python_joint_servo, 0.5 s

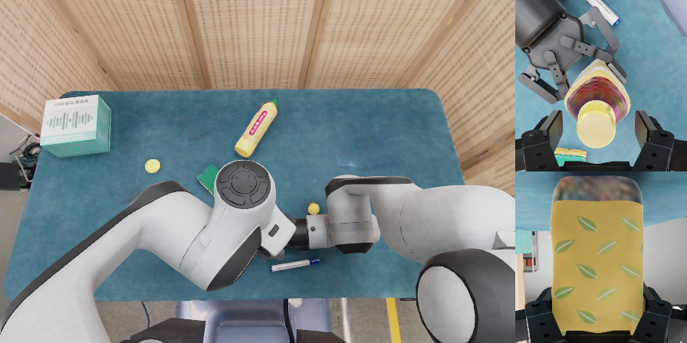R joints -12 33 16 -141 82 106 -36, 351 21 87, -12 98 -14, -99 -12 0, 58. L joints -17 -15 -17 -149 -6 135 50, 351 19 208, -1 0 -100, -83 56 0, 60. Camera 242 -6 876, 35 3 -94, 8 -100 0
right.servo_j([-0.215, 0.569, 0.281, -2.459, 1.433, 1.843, -0.632])
right.gripper.move(0.058)
left.servo_j([-0.297, -0.256, -0.290, -2.599, -0.104, 2.350, 0.875])
left.gripper.move(0.060)

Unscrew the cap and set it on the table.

right.servo_j([-0.210, 0.569, 0.280, -2.457, 1.429, 1.844, -0.633])
right.gripper.move(0.018)
left.servo_j([-0.297, -0.256, -0.290, -2.600, -0.102, 2.351, 0.869])
left.gripper.move(0.020)
